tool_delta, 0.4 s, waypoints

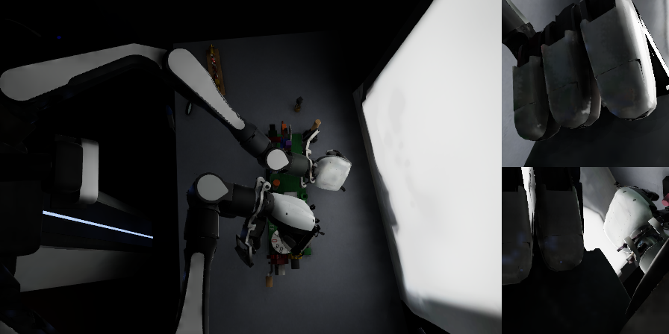R 72 670 23, 5 97 -24, -100 5 -4, 88, tips 27 131 70, 32 14 79, 22 72 5, 35 72 -11, 50 70 -24. L 214 836 257, 1 100 -1, 95 -1 -31, 35, tips 36 -101 73, 37 -41 74, 19 -71 12, 34 -70 -2, 41 -78 -26. Camera 866, 0 96 29, 100 0 0

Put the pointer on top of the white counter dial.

R499499497500500499506t500500500i500500500 L500500500500500500465t501507498i500494498
